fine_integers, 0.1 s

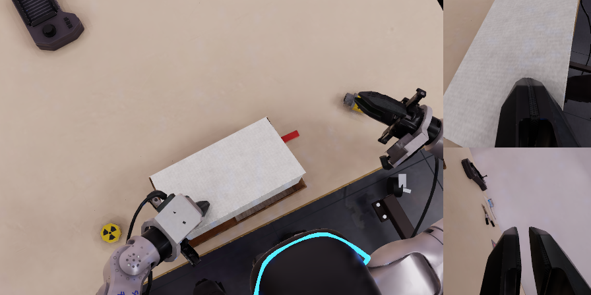R 259 -251 149, 74 66 13, 18 -38 91, 12. L 205 62 135, 27 -77 -58, -95 -33 0, 0. Camera 123 67 918, 20 -9 -98, -41 -91 0
25939,-25113,14932,11128,15265,20923,1151,20506,6182,13550,19545,-13944,10095,0

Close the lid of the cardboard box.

25926,-25095,14926,11120,15283,20926,1248,19644,6335,11168,19618,-14016,9789,0
